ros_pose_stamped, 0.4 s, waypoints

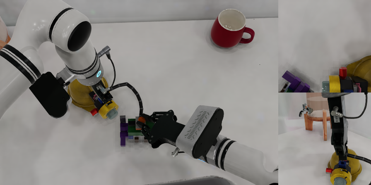R 337 -21 108, 57 64 -51, 75 -67 -1, 15. L 421 73 109, 13 -8 -99, 84 54 7, 15. Camera 98 21 775, 43 -5 -90, -12 -99 0
right_pose: {position: {x: 0.3365, y: -0.0210, z: 0.1085}, orientation: {x: -0.794, y: -0.353, z: -0.450, w: 0.206}}
right_gripper: {position: 0.0152}
left_pose: {position: {x: 0.4208, y: 0.0733, z: 0.1089}, orientation: {x: 0.480, y: 0.874, z: -0.002, w: 0.076}}
left_gripper: {position: 0.0152}

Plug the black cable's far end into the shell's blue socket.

right_pose: {position: {x: 0.3365, y: -0.0211, z: 0.1086}, orientation: {x: -0.794, y: -0.352, z: -0.450, w: 0.206}}
right_gripper: {position: 0.0000}
left_pose: {position: {x: 0.4191, y: 0.0712, z: 0.1056}, orientation: {x: 0.481, y: 0.873, z: -0.011, w: 0.086}}
left_gripper: {position: 0.0000}
